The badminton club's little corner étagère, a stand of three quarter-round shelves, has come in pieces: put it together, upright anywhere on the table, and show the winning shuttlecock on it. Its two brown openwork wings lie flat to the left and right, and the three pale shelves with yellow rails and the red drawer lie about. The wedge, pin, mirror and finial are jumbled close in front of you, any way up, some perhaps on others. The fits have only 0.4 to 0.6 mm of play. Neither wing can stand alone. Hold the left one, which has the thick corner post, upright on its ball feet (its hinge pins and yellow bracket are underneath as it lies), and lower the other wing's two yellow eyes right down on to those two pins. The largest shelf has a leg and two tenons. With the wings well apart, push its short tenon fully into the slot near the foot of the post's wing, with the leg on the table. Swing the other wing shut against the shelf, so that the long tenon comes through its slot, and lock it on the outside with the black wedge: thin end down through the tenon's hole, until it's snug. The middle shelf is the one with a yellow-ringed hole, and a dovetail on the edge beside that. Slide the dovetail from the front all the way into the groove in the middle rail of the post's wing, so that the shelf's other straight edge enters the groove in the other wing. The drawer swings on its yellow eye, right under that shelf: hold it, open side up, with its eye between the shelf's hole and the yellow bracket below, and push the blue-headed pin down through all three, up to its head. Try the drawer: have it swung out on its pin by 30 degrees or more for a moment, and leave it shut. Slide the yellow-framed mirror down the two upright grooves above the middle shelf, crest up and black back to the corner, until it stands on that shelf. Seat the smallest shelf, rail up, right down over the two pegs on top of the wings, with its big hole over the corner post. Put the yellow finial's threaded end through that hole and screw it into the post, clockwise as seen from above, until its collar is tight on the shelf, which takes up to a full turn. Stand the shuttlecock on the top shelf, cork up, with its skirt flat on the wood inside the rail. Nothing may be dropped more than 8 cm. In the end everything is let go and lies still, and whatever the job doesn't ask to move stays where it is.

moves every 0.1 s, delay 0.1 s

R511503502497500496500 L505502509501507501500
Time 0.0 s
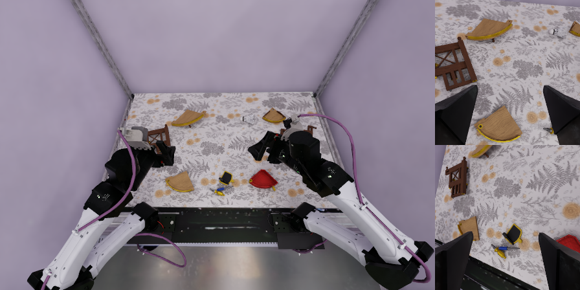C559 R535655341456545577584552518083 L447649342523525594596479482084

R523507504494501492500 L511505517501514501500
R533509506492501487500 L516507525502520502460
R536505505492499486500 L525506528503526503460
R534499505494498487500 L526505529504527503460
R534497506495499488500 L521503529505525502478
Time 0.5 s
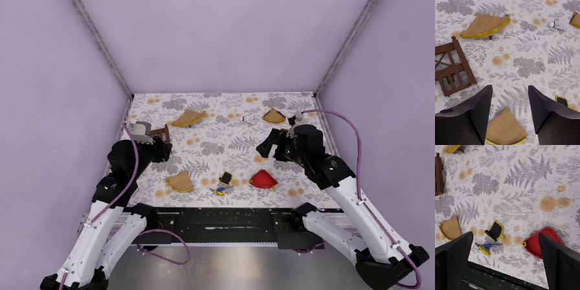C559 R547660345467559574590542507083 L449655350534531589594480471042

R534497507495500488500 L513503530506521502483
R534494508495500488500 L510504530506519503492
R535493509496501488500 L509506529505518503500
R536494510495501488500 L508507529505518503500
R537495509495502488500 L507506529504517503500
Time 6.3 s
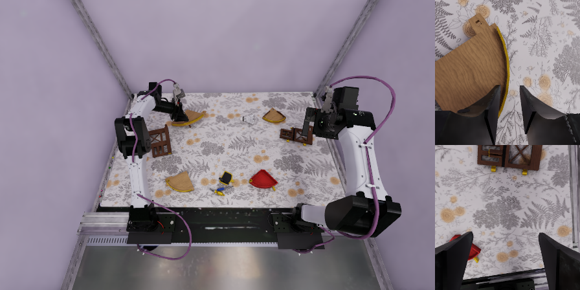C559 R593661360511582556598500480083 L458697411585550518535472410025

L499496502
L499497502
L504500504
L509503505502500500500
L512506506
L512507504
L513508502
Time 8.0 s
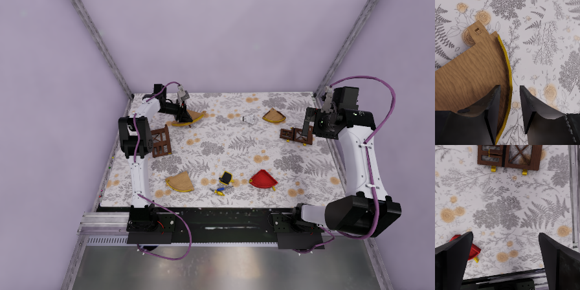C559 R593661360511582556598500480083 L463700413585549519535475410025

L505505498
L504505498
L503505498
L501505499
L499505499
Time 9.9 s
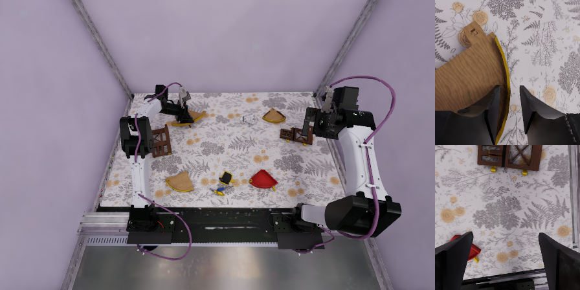C559 R593661360511582556598500480083 L464702412585549518534474410025

hold
hold
L500499500500500500476
L500499500500500500476
L500499500500500500485
hold
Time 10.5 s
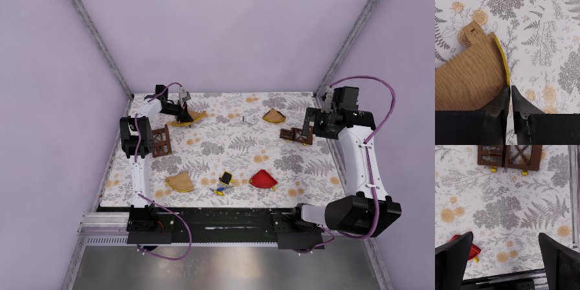C559 R593661360511582556598500480083 L464702412585549518534473410004

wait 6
L499495500
L499491499
L499487500
L500482500
L504479499500500501497
L509478498502499501497
L519477493503499502497
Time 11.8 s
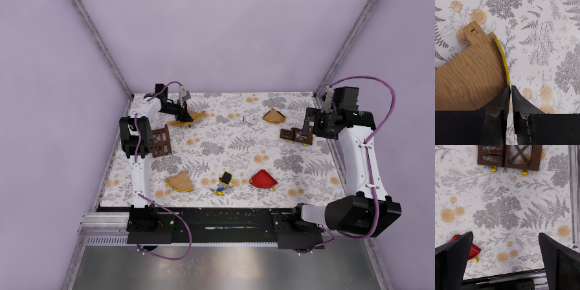C559 R593661360511582556598500480083 L464700412584551517535472411004

L529473487503500502497
L539467480504500502497
L544462478505500502497
L542460480506500502497
L539459483508499502497
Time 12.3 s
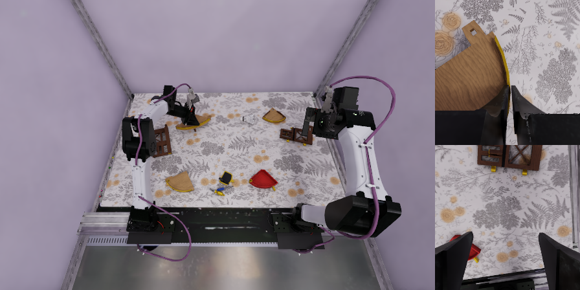C559 R593661360511582556598500480083 L476699402582556513535469412004

L537461484508499502497
L537464481507499502497
L529468487506499501497
L530468488507499501497
L531468486507498501497
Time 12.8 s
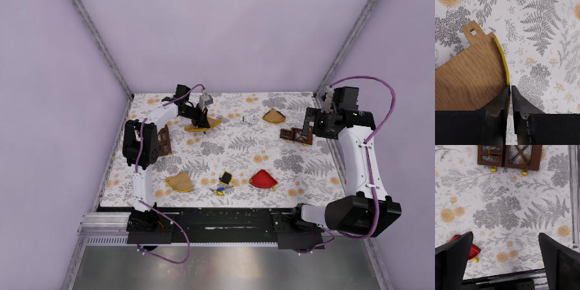C559 R593661360511582556598500480083 L489693394580559512535471411004

L535467482507498501497
L531467485507499500497
L534465487508499498497
L534468490508498497497
L539470487508498497497
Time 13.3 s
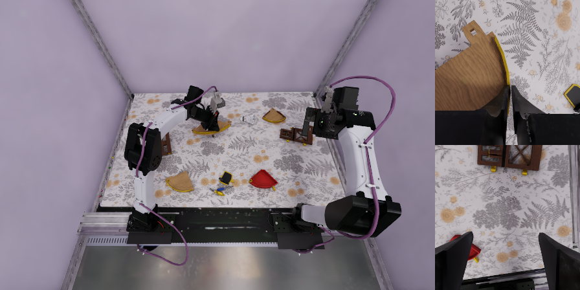C559 R593661360511582556598500480083 L500689387577562512536472411004

L534471489508498497497
L537474488509498495497
L538477490509497494497
L541480490509496493497
L536478494509497492497
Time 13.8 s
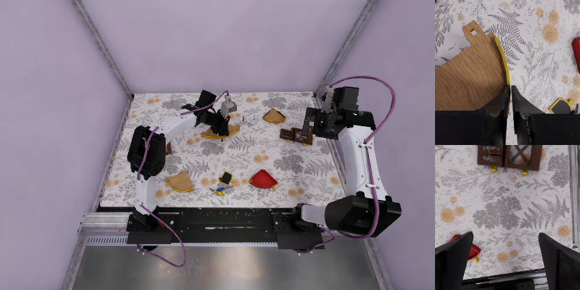C559 R593661360511582556598500480083 L513690379577563512537473411004

L538479493509498492497
L538481493509497491497
L543483491509496491497
L537484492508497492497
L540485491508498492497
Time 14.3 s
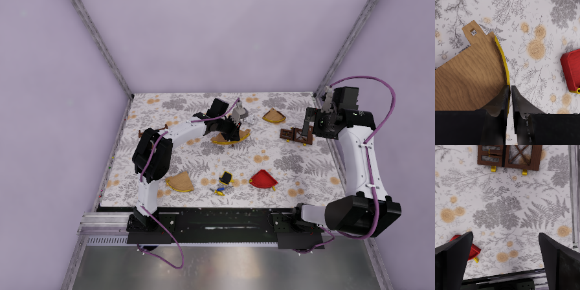C559 R593661360511582556598500480083 L526692372578561513536473411004

L540487493507497491497
L543493492507496492497
L536496493505497493497
L538502490504498494497
L538502490504497494497
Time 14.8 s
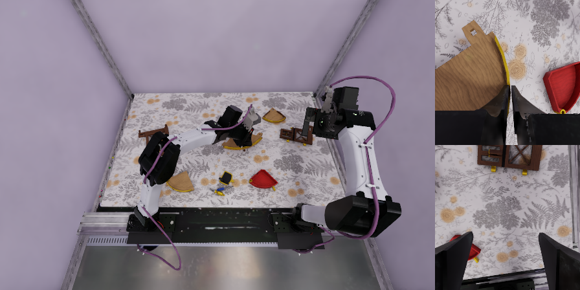C559 R593661360511582556598500480083 L539692366581557515535473410004

L540500491505497493497
L543498488505498493497
L543495489505498492497
L534488497506498492497
L532483502507497491497
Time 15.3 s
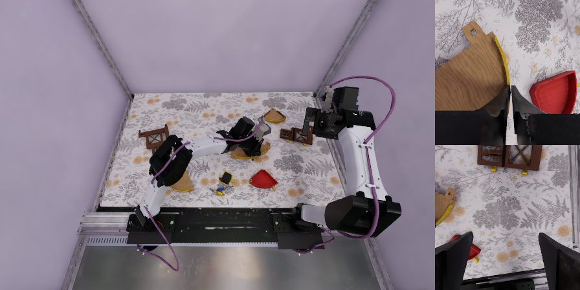C559 R593661360511582556598500480083 L549701357579559513536472411004

L531477505508497490497
L532476506508498489497
L532479503507499490497
L526480504507499491497
L521482506506499491497
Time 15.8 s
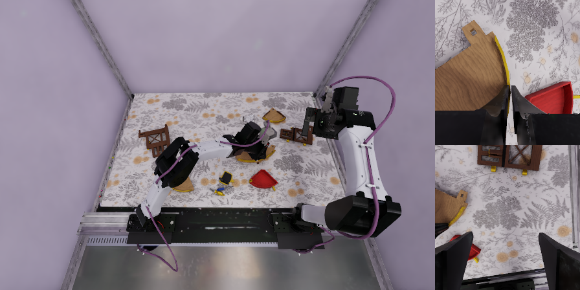C559 R593661360511582556598500480083 L555702355580558515536473411004

L517484507506499491497
L516484508506499491497
L514488507506499492497
L513490506505499493497
L511492505505499494497
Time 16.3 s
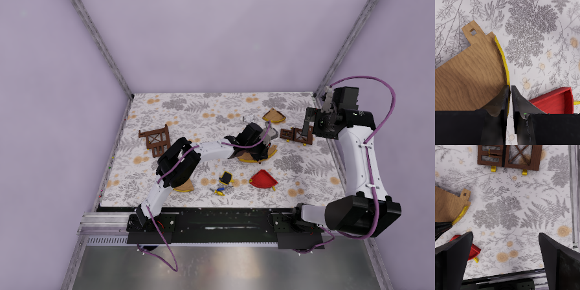C559 R593661360511582556598500480083 L556702356582556516536473411004

L510494504504499495497
L510496504504499495497
L509496504504500495497
L509496504504500495497
L508496503504500496497
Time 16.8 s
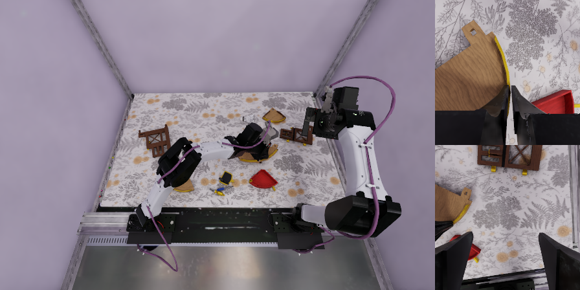C559 R593661360511582556598500480083 L557702357582554516536473411004

L508496503504500496497
L507496502504500496497
L507496502503500496497
L506496502503500497497
L505496501503500498497
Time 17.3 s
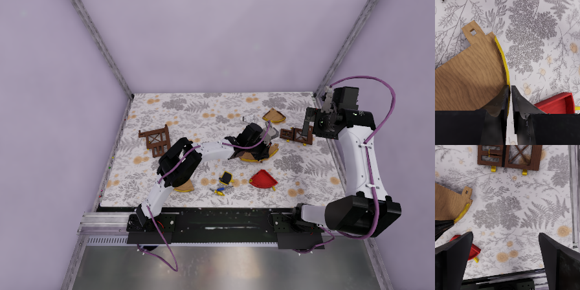C559 R593661360511582556598500480083 L558702357583553517535473410004

L503497500
L502497500
L501497501
L500497502
L499497502
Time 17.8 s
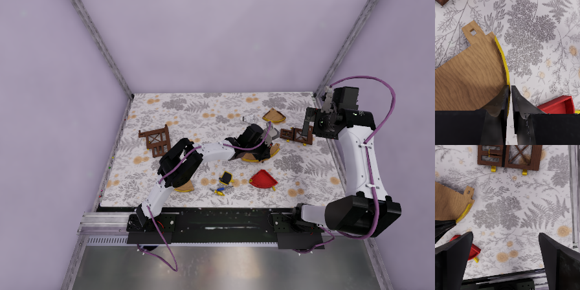C559 R593661360511582556598500480083 L559702357584552518535475410004

L499497501
L499497501
L499498501
L499498501
L500498501
L500498501
L500498501
L500498501
L500498501
L499498501
L500498501
L500498501
L500498500500500499514
L500498500500500499514
L500498500500500499513
hold
L499500498
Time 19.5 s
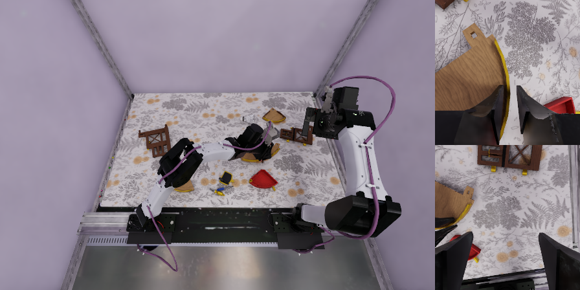C559 R593661360511582556598500480083 L560701357584551518534475410017

L499500498
L499500498
hold
hold
hold
L500498500
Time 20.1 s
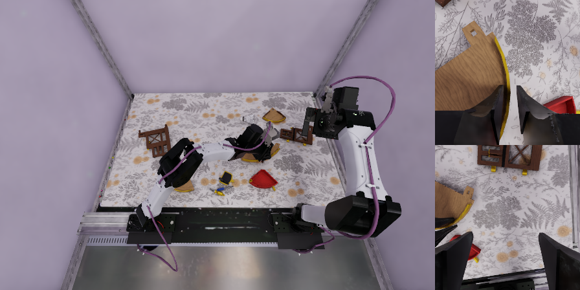C559 R593661360511582556598500480083 L559702357584551518535475410017

L500498500
L500498499
L500498499
L500498499
hold
L500498500
L500498500
L500498500
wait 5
L495497500
L490494500500500502500
L486489500
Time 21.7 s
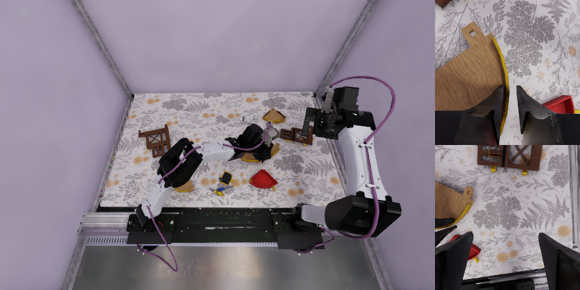C559 R593661360511582556598500480083 L559701356584551517534475410017

L484485501
L476486503499497503500
L469490505498495504500
L459495506497491506500
L453497507497488507500
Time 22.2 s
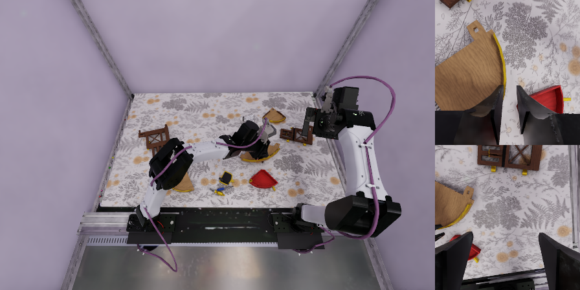C559 R593661360511582556598500480083 L551693356584551519536474410017

L454499507497487508500
L453499508497485508500
L452500509497484508500
L448503507496483509500
L457506508496486508500
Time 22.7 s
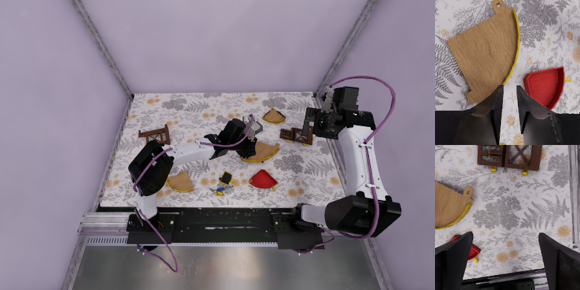C559 R593661360511582556598500480083 L535689356578556529549474417017

L456505508496486508500
L455505507496486509500
L447507505495484510500
L456506505496486509500
L455504505496486508500
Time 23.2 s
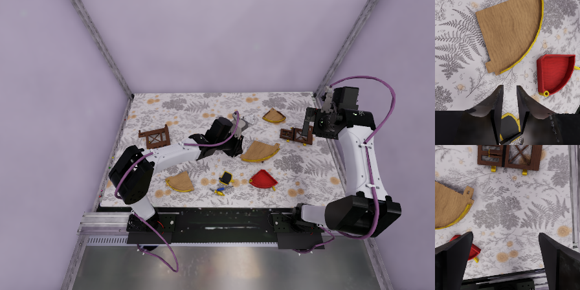C559 R593661360511582556598500480083 L520685357571560538561474425017

L454506505496486509500
L447508504494485510500
L455508504495487510500
L455507504495486509500
L453508502495486510500
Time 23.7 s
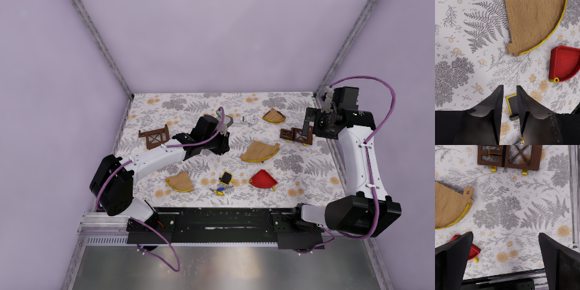C559 R593661360511582556598500480083 L506680358563563545571476434017

L446510501493485511500
L454509502494487510500
L454507502494487509500
L453509500494487510500
L446509500493485511500
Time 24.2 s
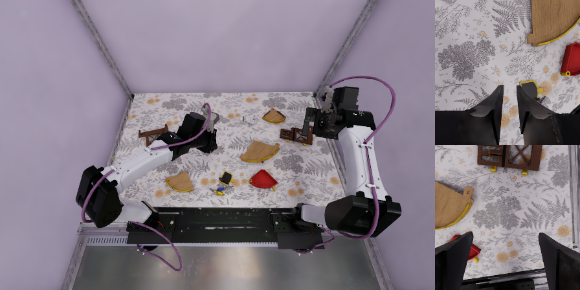C559 R593661360511582556598500480083 L493678358555566551579477444017

L455509500494487510500
L455508500494487510500
L453509499493487510500
L447508500492486510500
L455507500493488509500
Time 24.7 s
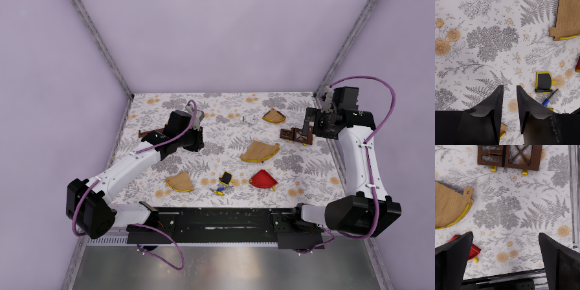C559 R593661360511582556598500480083 L476674358543570556588479458017

L456506499493489509500
L455504499493489510500
L449501501494487510500
L458499502495490509500
L458494502496490509500
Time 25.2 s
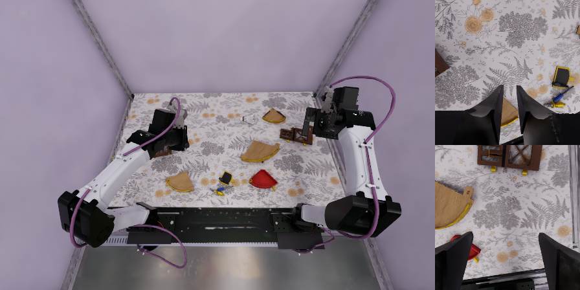C559 R593661360511582556598500480083 L460674358531575558595482474017

L457491503497490509500
L450490504496488510500
L458493503497491509500
L459492502496491509500
L457494501495491509500
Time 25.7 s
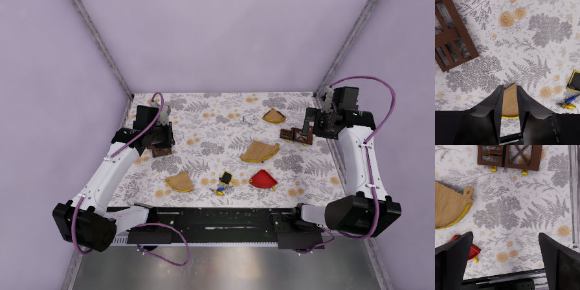C559 R593661360511582556598500480083 L448670359521577560598485485017

L450491502495488509500
L458493503495491508500
L458493502495491508500
L457494502494491508500
L452493503494489508500
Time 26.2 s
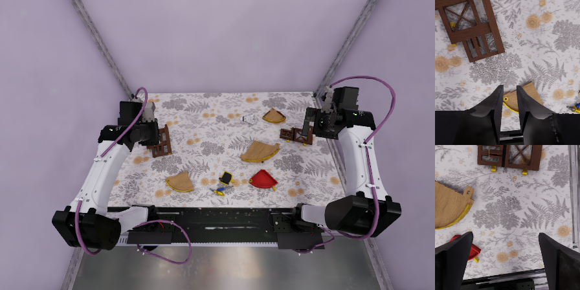C559 R593661360511582556598500480083 L432665359508578562599490500017

L459496503494491508500
L464499502493492507500
L469501502493493507500
L469500503493493506500
L472500503494494506500
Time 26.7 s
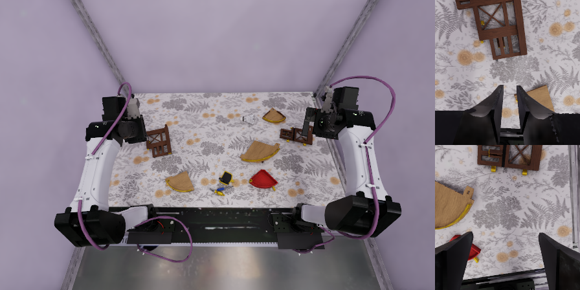C559 R593661360511582556598500480083 L421662360499579562599493510017

L475501503494495505500
L478502502494496505500
L480503502494496504500
L481503503494496504500
L482503503494496504500
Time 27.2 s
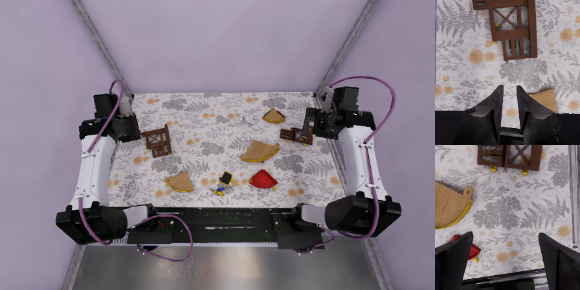C559 R593661360511582556598500480083 L415660360494579561599495516017

L482503503494497504500
L484504503494497504500
L486505502494498504500
L489505502494499504500
L490505502495499503500
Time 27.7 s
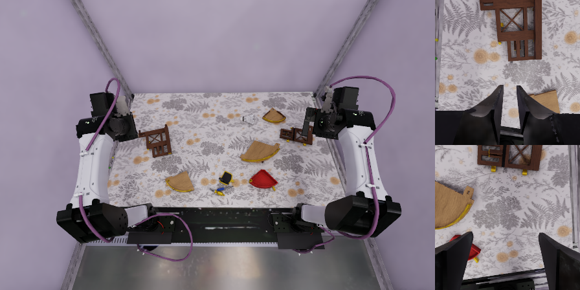C559 R593661360511582556598500480083 L413660360492579560598496518017

L490505502495499503500
L490505502495499503500
L492505502495499503500
L495503500497499502500
L498501499
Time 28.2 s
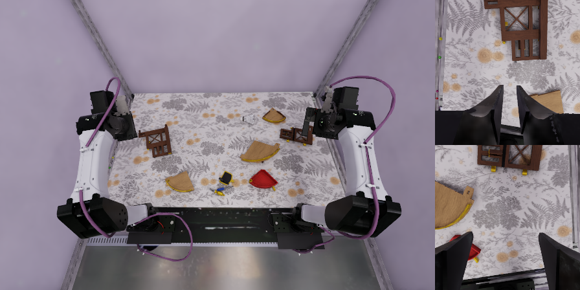C559 R593661360511582556598500480083 L410661361490582557598499519017

hold
hold
hold
hold
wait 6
R486503497500497500460
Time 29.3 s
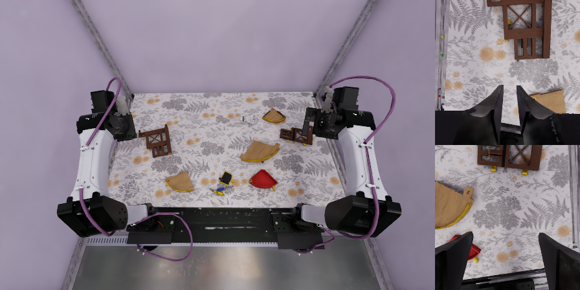C559 R593661360511582556598500480083 L410661361489582556598500520017

R472507494500495500460
R459511490500492500460
R465505491502494500478
R467501492504495499483
R469500493505496499493
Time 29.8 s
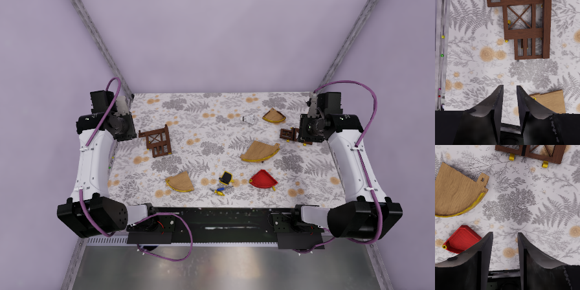C559 R581665357505584554600500491025 L410661361489582557598500520017

R461505491504494499500
R467504492503495500500
R469504493503496500500
R468503494504497500500
R460506491503494499500
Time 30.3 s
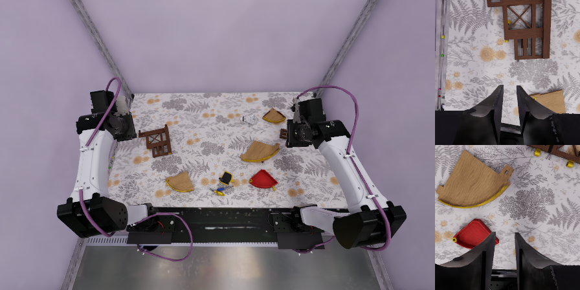C559 R568669354500584555600500502025 L410661361489582557598500520017

R467504492503495500500
R469503493504496500500
R469504494504497500500
R461506492504494500500
R466504493503495501500
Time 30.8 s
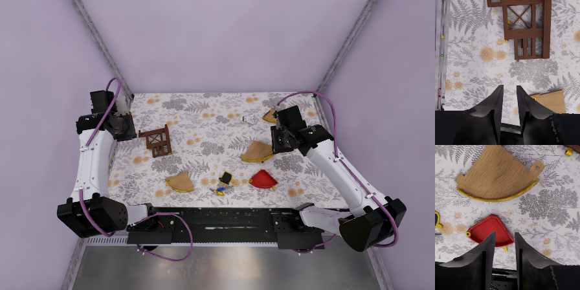C559 R552672350493584554599499515025 L410661361489582557598500520017

R468505494503496501500
R467508495502496500500
R460511493502493499500
R466510494501495499500
R467510494501495500500
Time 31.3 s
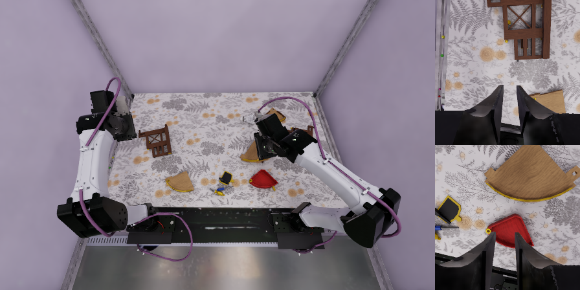C559 R537675346485583553596499528025 L410661361489582557598500520017

R466509494502495500500
R459510492502493500500
R465508493502494500500
R465507494502495500500
R464505495503495501500
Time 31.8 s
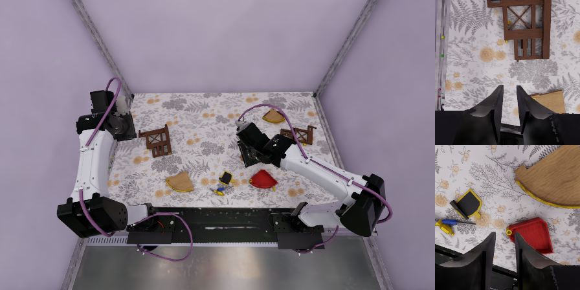C559 R525680342481585549592499538025 L410661361489582557598500520017

R457504494503493501500
R462500496504494502500
R460498498504494503500
R458497497504494503500
R452499495504492503500
